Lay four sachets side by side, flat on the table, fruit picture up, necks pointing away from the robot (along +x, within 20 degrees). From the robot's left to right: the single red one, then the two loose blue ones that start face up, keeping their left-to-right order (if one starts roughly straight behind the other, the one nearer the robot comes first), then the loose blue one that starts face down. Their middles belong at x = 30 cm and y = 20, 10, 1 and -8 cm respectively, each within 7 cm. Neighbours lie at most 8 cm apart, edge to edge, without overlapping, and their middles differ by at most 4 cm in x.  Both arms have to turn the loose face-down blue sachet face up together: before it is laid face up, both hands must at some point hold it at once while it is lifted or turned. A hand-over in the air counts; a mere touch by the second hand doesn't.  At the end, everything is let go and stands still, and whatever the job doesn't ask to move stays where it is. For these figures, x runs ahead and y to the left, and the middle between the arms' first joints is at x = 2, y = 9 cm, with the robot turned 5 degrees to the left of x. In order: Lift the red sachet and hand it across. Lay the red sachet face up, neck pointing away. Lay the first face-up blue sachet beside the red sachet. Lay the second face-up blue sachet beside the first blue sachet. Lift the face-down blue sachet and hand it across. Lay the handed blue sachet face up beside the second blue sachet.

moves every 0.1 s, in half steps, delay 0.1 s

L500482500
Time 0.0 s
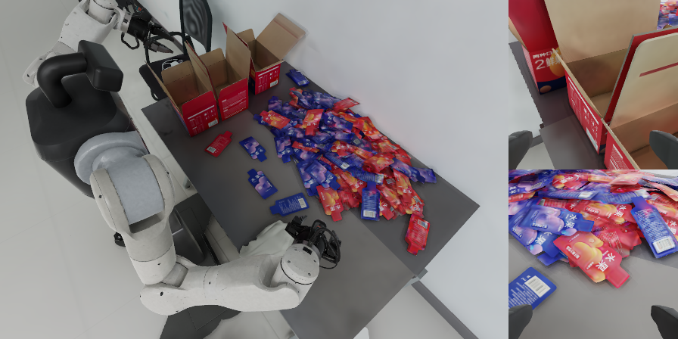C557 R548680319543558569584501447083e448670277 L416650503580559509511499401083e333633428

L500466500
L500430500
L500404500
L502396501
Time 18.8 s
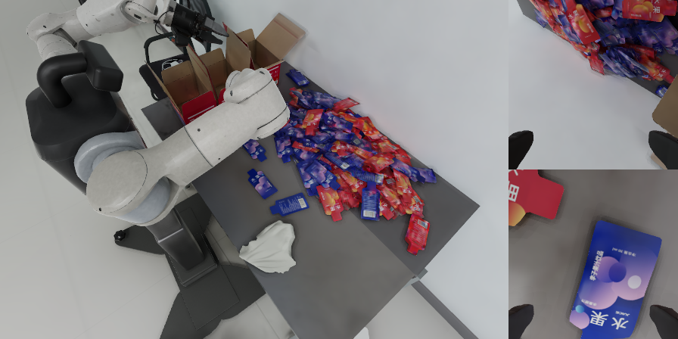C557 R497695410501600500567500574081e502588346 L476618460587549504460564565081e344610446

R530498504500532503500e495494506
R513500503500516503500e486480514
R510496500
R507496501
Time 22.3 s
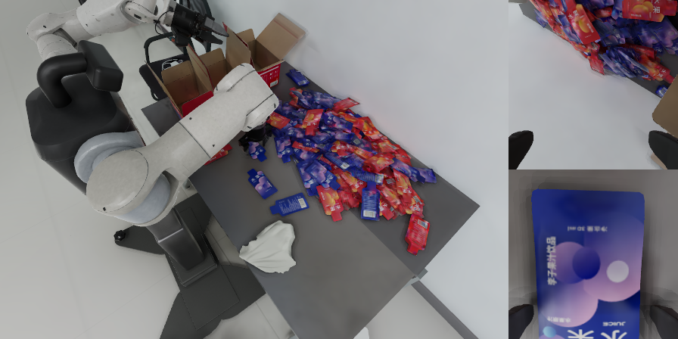C557 R503709410500600500581500559081e496591354 L476618460587549504460564565081e344610446

R499506502e484494516
R501506498
R500500500
hold
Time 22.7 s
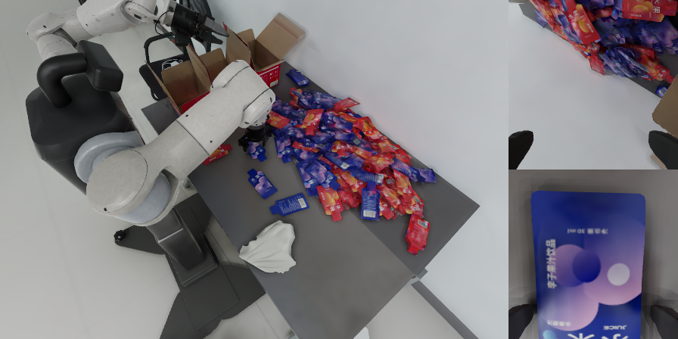C557 R502710410499600500581500558082e495590356 L476618460587549504460564565081e344610446

hold
hold
R500502500500500500473
R500502500500500500473
R500502500500500500484
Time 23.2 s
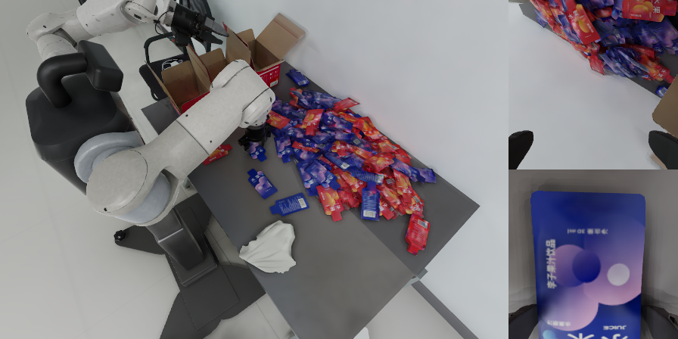C557 R502710410499600500581500558068e495590356 L476618460587549504460564565081e344610446

R500502500500500500491
R500502500500500500491
R500502500500500500492
R500494500500500500460
R500486500
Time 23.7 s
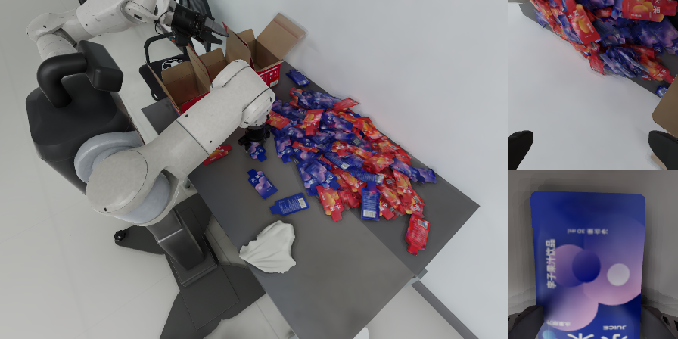C557 R502710410499600500581500559064e495590356 L476618460587549504460564565081e344610446

R500468500
R500454500
R497448497500494500490
R492450494500486500490
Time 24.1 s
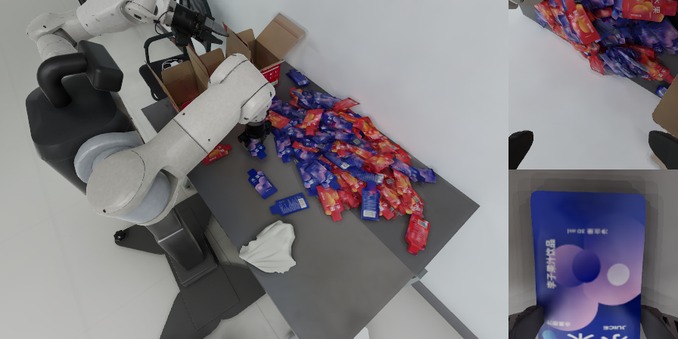C557 R502704410500600500580500559064e494585355 L476618460587549504460564565081e344610446

R480468483502464501490
R471482473502448501490
R459494458500432500490
R455496455498422499490
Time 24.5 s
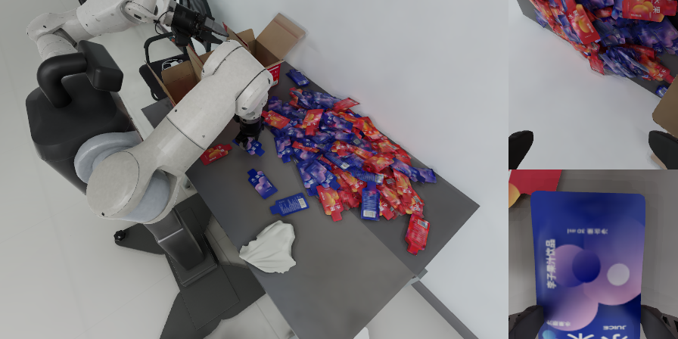C557 R497698406499600501559500581064e492577352 L476618460587549504460564565082e344610446

R450498451498420499490
R449498452500420500490e490470487
R450498451498420499490e493474486
R448498457500420500490
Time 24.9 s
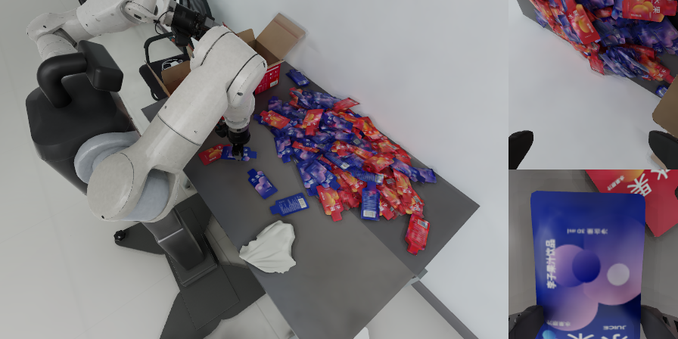C557 R486699396500600500495500600064e489570351 L476618460587549504460564565082e344610446

R452502460500428500490
R459506461498436499490
R473516473498458499490
R484524484499476502490e509516505
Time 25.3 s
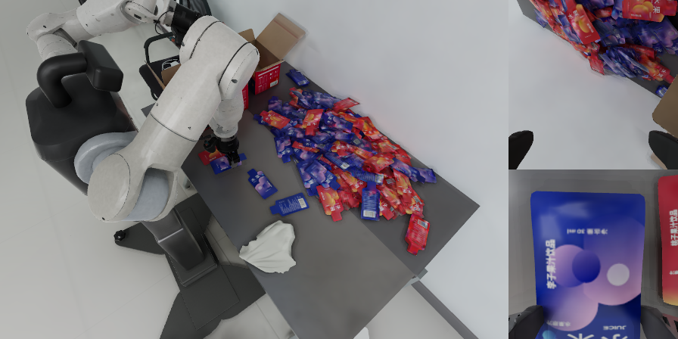C557 R478700389500600501452500588064e486568351 L476618460587549504460564565082e344610446

R494530492499490502490e519528505
R495532496
R500530500
R502530501
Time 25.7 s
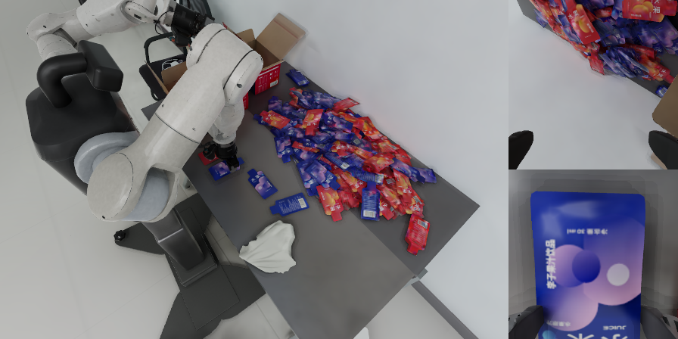C557 R477705388499600500448500586064e488571353 L476618460587549504460564565082e344610446

R502522501
R502514501
R502506501
R502504501e512508495
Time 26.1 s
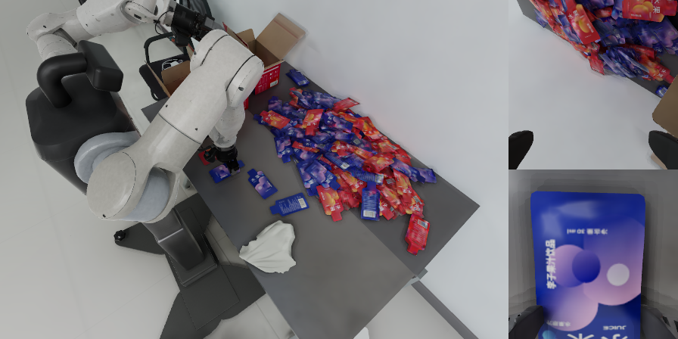C557 R477709388499600500448500586064e488574354 L476618460587549504460564565082e344610446

Re512508495
hold
R500498503
R502498504
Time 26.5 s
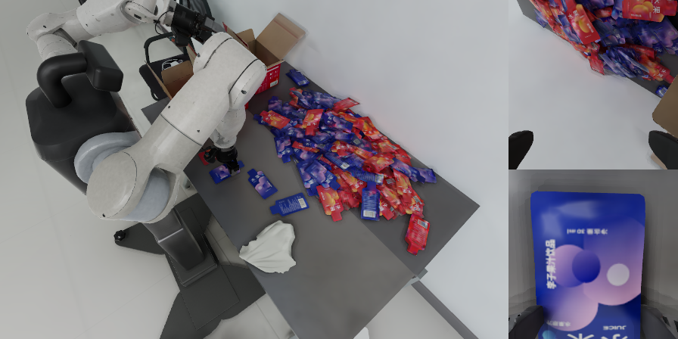C557 R477710388499600500448500586064e490575354 L476618460587549504460564565082e344610446

hold
hold
hold
hold
R500500500500500500519
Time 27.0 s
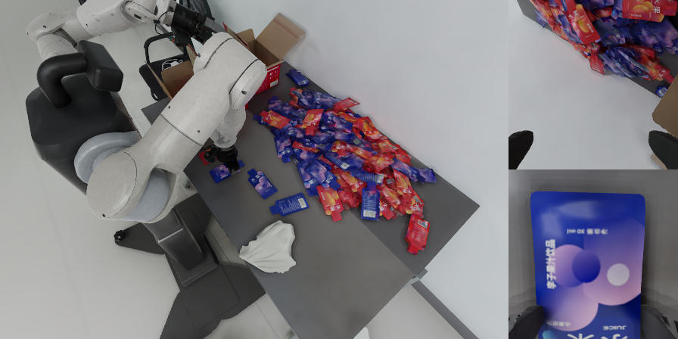C557 R477709388499600500448500586064e490575354 L476618460587549504460564565082e344610446

R500498500500500500519
R500480500500500500517
R500464500
R501452498500496500500
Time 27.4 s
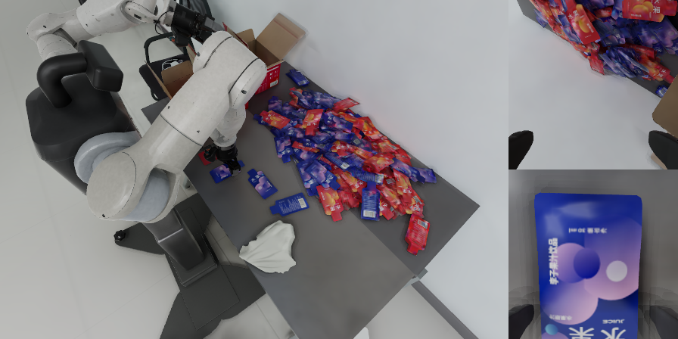C557 R477707388500600500449500586081e490573353 L476618460587549504460564565082e344610446

R503448497
R515458492501478498500
R524470486501462498500e508476468
R543484473500444500500e519486464
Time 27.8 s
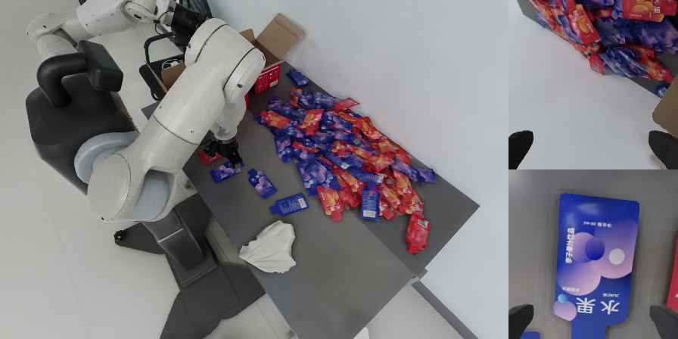C557 R479698388500600500438500579081e489567348 L476618460587549504460564565082e344610446

R552492468499428502500
R560496462498420499500
R562496463498418499500
R563496459497418500500e539506444
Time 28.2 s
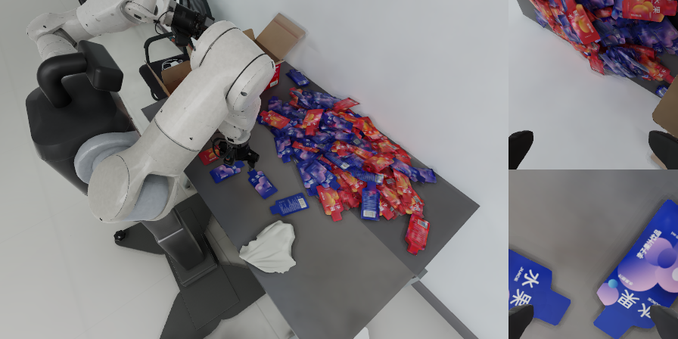C557 R490697382500600501406500534081e493565341 L476618460587549504460564565082e344610446

R562496463500422500500e541510441
R536500475500452500500
R537500474497450500500
R548496470499428502500
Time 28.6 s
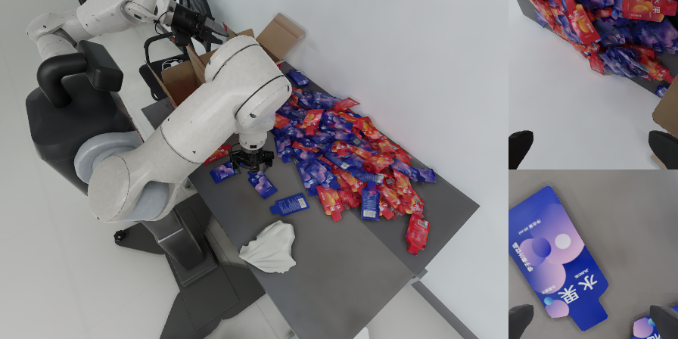C557 R500696376500600500401500484081e498565332 L476618460587549504460564565082e344610446

R556494471500436500500
R545496475498450499500
R527498483498470499500
R515498492498486499500
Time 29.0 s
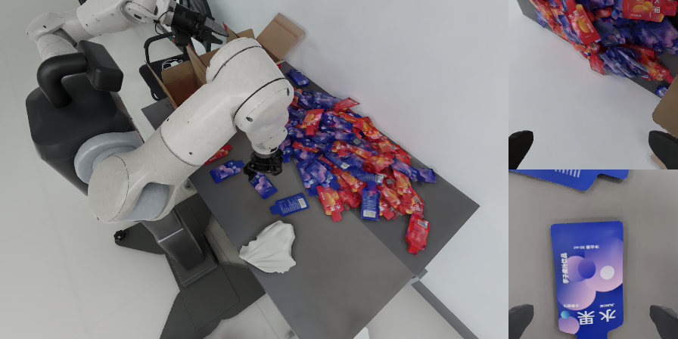C557 R509696371500600500418500443081e499565330 L476618460587549504460564565082e344610446

R505498497
R504498498e504500493
hold
hold
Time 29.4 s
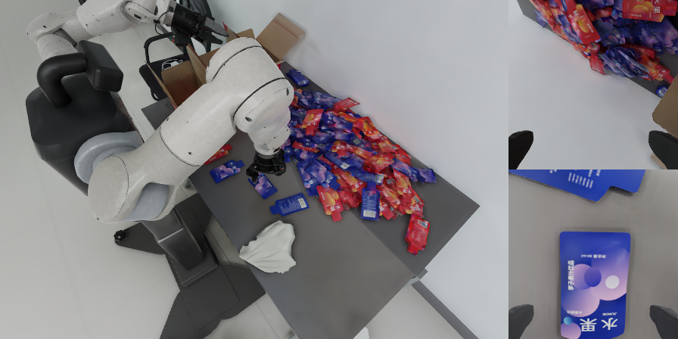C557 R510695370500600500419500441081e499564329 L476618460587549504460564565082e344610446

hold
hold
R498506499
R497510497
R497524497500502500500
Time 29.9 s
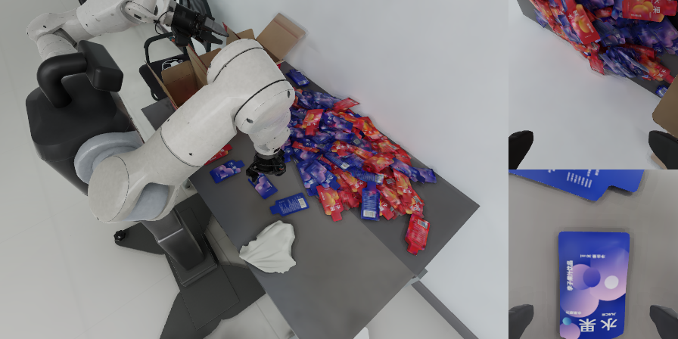C557 R509696370500600500419500441081e500565329 L476618460587549504460564565082e344610446

R497536495500504500500
R497544495
R498546496
R498542499
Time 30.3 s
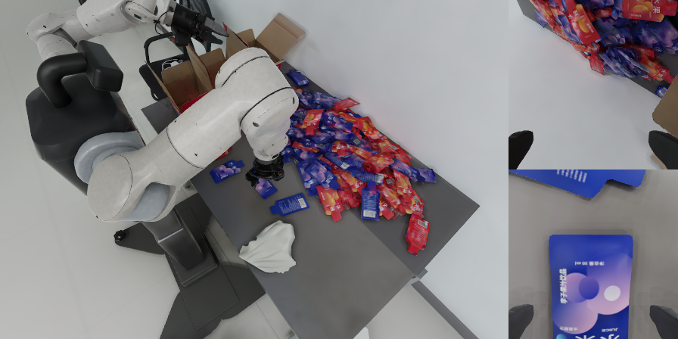C557 R509703370500600500418500442081e502570331 L476618460587549504460564565082e344610446

R498538499
R498526499
R498516499
R500506500
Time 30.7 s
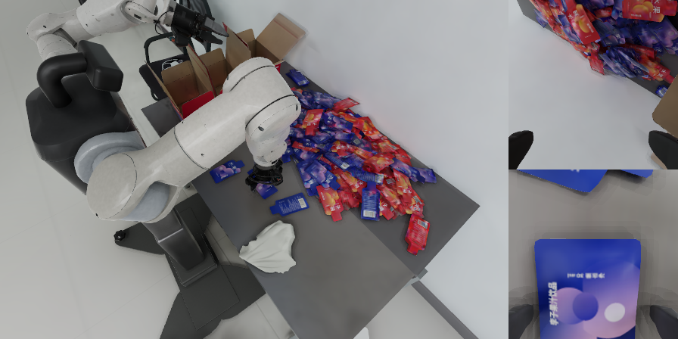C557 R509709370500600500418500443081e504575333 L476618460587549504460564565082e344610446

R502504501
hold
hold
hold
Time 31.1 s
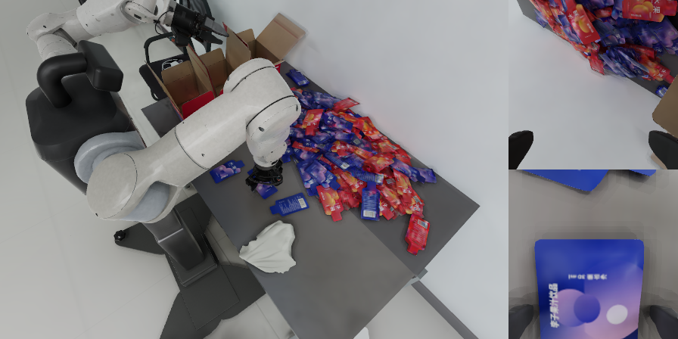C557 R509710370500600500418500443081e504575334 L476618460587549504460564565082e344610446

hold
R500502500500500500473
R500502500500500500473
R497502497500500500484
R497500497500500500491
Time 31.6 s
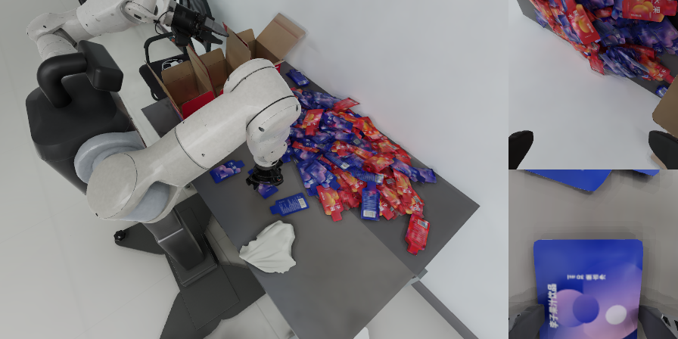C557 R509710370500600500418500443064e504575334 L476618460587549504460564565082e344610446

R497500497500500500492
R497500497500500500492
hold
hold
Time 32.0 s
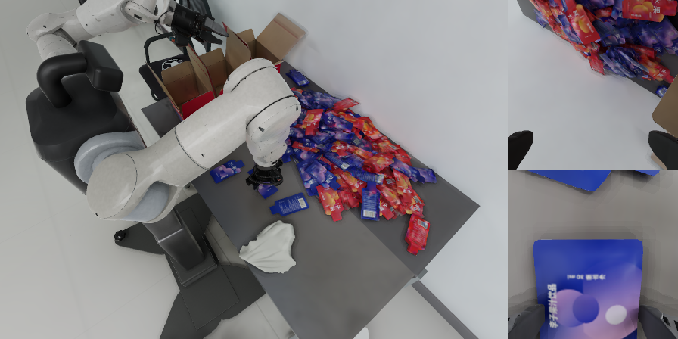C557 R509710370501600500418501443064e504575334 L476618460587549504460564565082e344610446

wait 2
R497492497
R497484497
R501466498
R504452501
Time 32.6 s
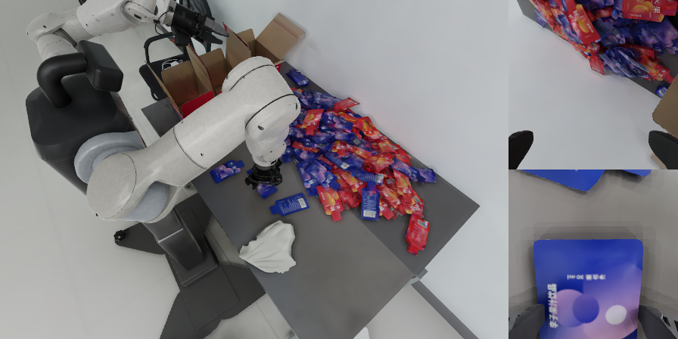C557 R508708369500600500418500442064e503573333 L476618460587549504460564565082e344610446

R500448503500510500490
R494450501500518500490
R480468499501538498490
R470486499501558498490
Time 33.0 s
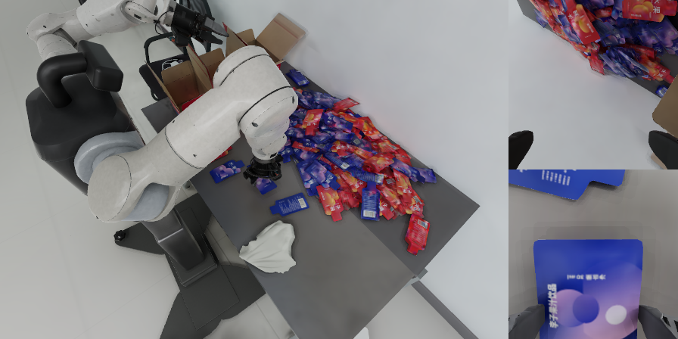C557 R507699369500600499412500452064e501568329 L476618460587549504460564565082e344610446

R453496494502572501490
R450496495502580501490
R444498490500584503490
R445500491499584502490
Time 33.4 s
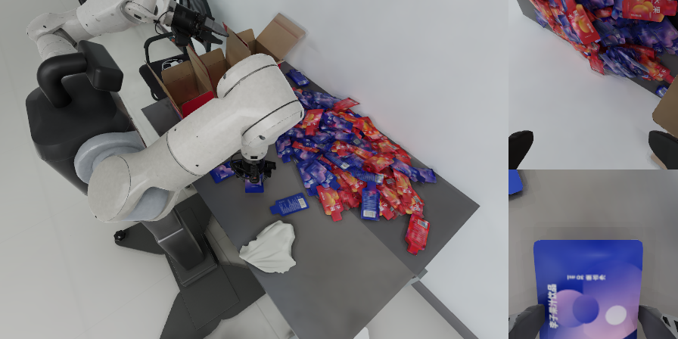C557 R498698368500600500401500514064e503568324 L476618460587549504460564565082e344610446

R445500491499584502490
R447500492500582500490e513516490
R451502493500574500490e517522486
R451504493500570503490
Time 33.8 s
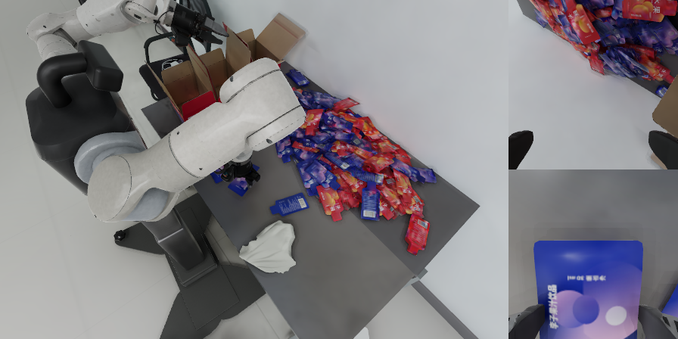C557 R489698366501600500423501564064e504570324 L476618460587549504460564565082e344610446

R465512495499550502490
R477522496499528502490
R488528498500514500490
R496532499
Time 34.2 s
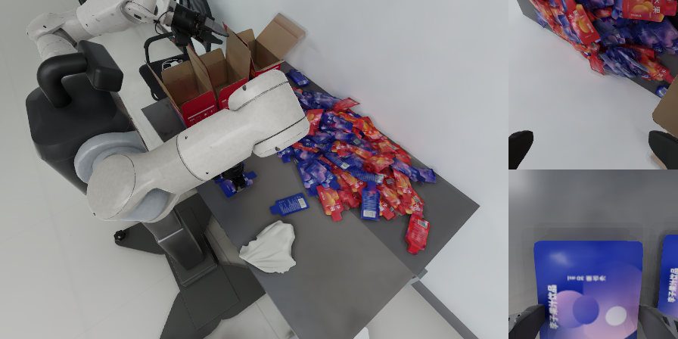C557 R483702366500600500447500585064e507574325 L476618460587549504460564565082e344610446

R498532499
R500532500
R502524501e509524502
R503516500e507518498
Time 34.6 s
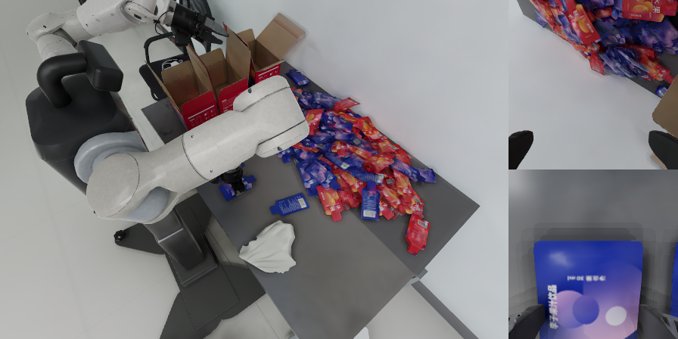C557 R483708365500600500448500585064e508579328 L476618460587549504460564565082e344610446

R502506501
R502502501
hold
hold
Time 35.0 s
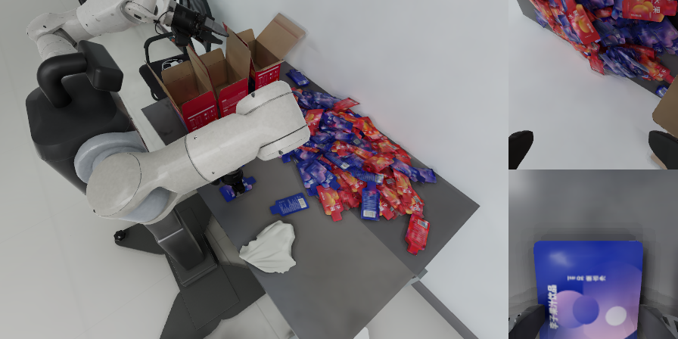C557 R483709365500600500448500586064e509581328 L476618460587549504460564565082e344610446

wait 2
R502498501500500500519
R502498501500500500519
R502480501500500500514
R502464501
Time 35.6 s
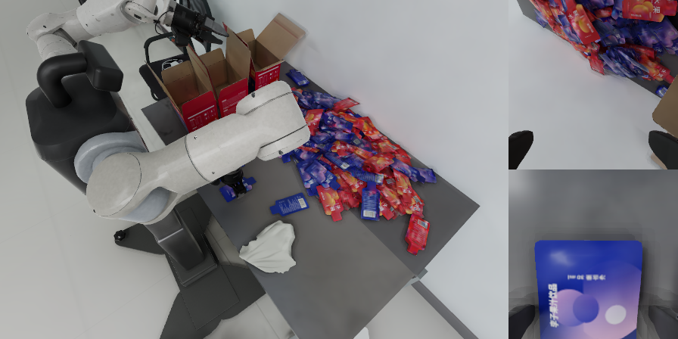C557 R483708365500600499448500586081e509580326 L476618460587549504460564565082e344610446

R504452501
R510448498
R544456487502506501500
R576466477502510501500
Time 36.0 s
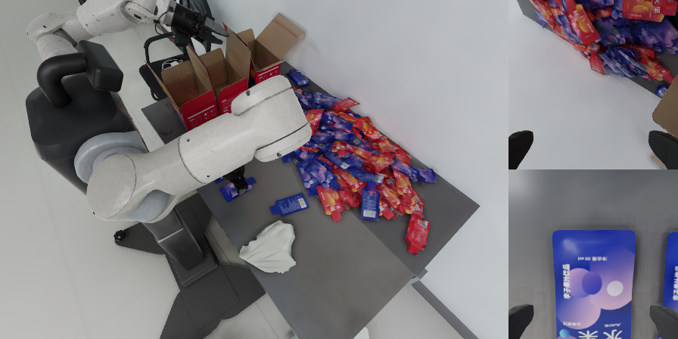C557 R486699364499600500449500586081e508574319 L476618460587549504460564565082e344610446

R611480467501514498500
R626490464500516497500
R633494459500518497500e509514427
R634492461501518498500e508522431
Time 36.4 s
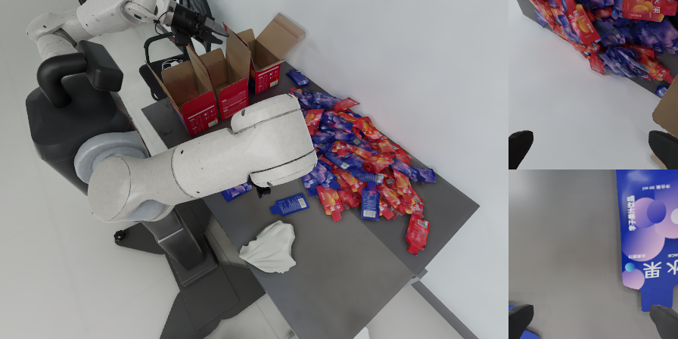C557 R506697358499600500456500590081e508572307 L476618460587549504460564565082e344610446

R622494463501516498500
R612494468501514498500
R573496478500510500500
R543498486498506499500
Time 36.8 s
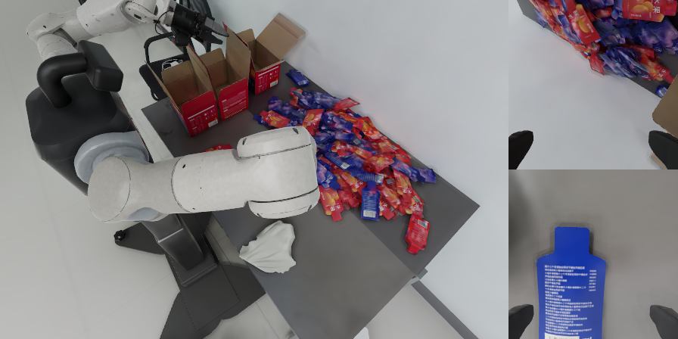C557 R529695351500600500465499594081e509575298 L476618460587549504460564565082e344610446

R511500496
hold
hold
hold
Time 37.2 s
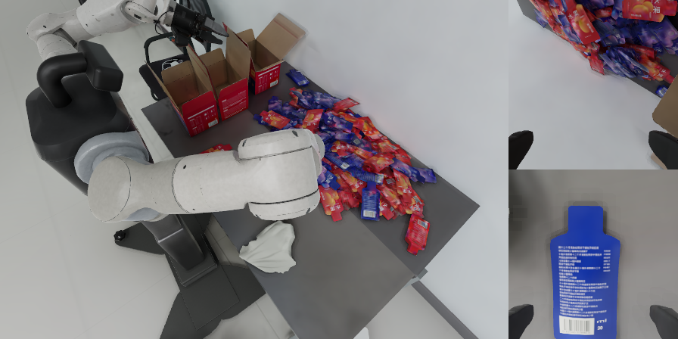C557 R533695350500600500467500594081e509576298 L476618460587549504460564565082e344610446

R497506497
R497512497
R497526495
R496538492500502500500
R496544492
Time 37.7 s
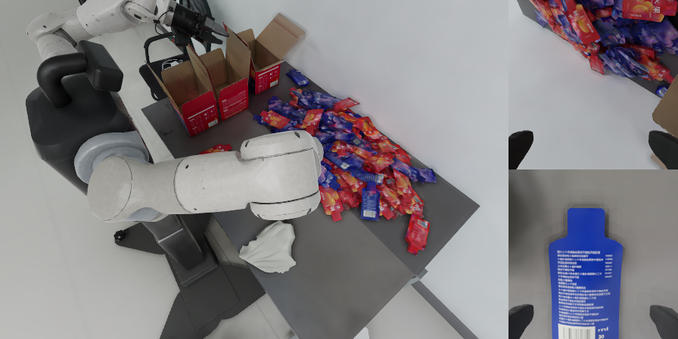C557 R532699349500600500467500594081e510578299 L476618460587549504460564565082e344610446

R497546495
R497540497
R498536499
R500524500
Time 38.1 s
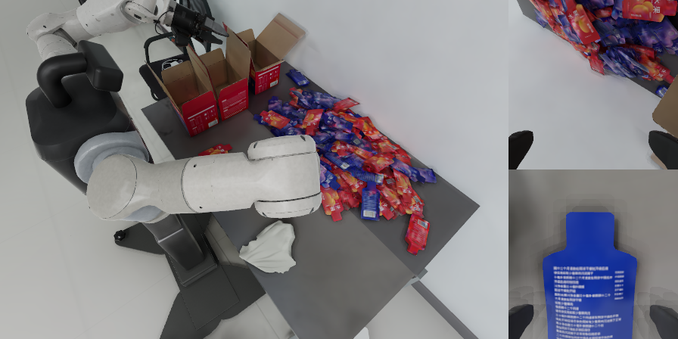C557 R532708348500600500468500595081e512582301 L476618460587549504460564565082e344610446

R502514501
R502506504
R500504503
hold
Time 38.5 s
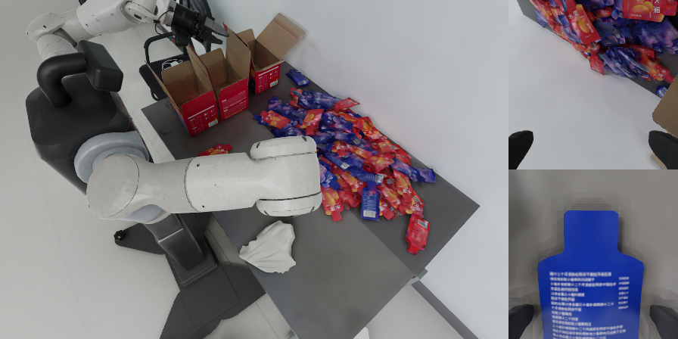C557 R532710348500600500468500595082e513584302 L476618460587549504460564565082e344610446

hold
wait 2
R500502500500500500473
R500502500500500500473
R499498502502500501483
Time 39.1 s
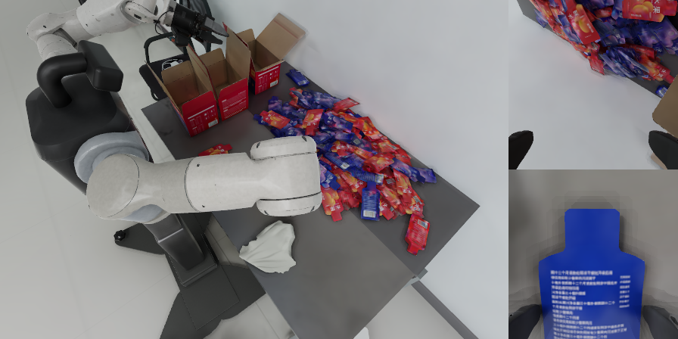C557 R532710348500600500468500595064e513584302 L476618460587549504460564565082e344610446

R497498500500500500491
R497498500500500500492
R500498500500500500492
hold
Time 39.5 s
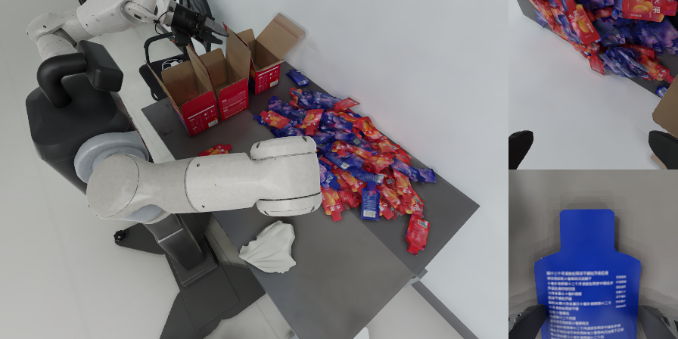C557 R532710348500600500468500595064e513584302 L476618460587549504460564565082e345610446

hold
R500490500 L501500493496500502500
R500484500 L502500486492502501500
R500468500 L502498450467508502500
R500456500 L502498419446512502500
R500448503503498500490 L503500396432518506500
